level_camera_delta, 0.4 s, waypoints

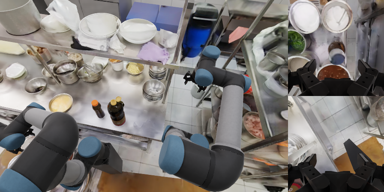R 327 732 533, 0 100 2, 77 1 -64, 85. L -683 902 222, 0 100 0, 23 0 97, 85. Camera 1047, 2 85 53, 100 -2 0

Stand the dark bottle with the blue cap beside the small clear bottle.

R500500500 L500545499500500500501
